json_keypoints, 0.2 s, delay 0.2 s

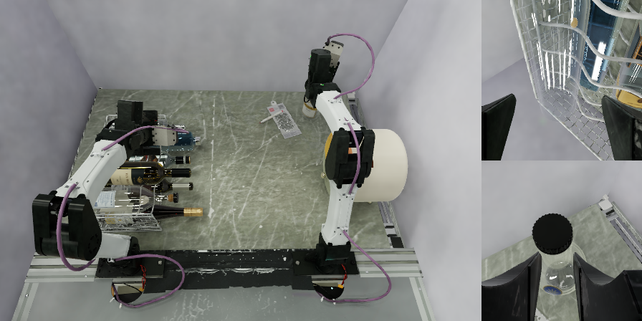R 616 -337 217, 84 -44 -32, -47 -89 1, 30. L 386 307 179, 70 2 -72, -72 -2 -70, 87. Camera -189 1 931, 52 -4 -85, -1 -100 4
{"right": {"points": [515.3, -284.3, 255.4, 627.4, -315.3, 217.0, 604.2, -359.5, 217.3]}, "left": {"points": [302.2, 304.7, 265.6, 347.4, 305.8, 142.4, 423.9, 307.7, 216.5]}}

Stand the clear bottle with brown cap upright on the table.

{"right": {"points": [513.0, -284.1, 252.5, 631.5, -302.0, 211.8, 594.0, -373.2, 213.5]}, "left": {"points": [312.2, 304.7, 257.1, 360.6, 305.7, 136.8, 431.1, 307.5, 205.4]}}
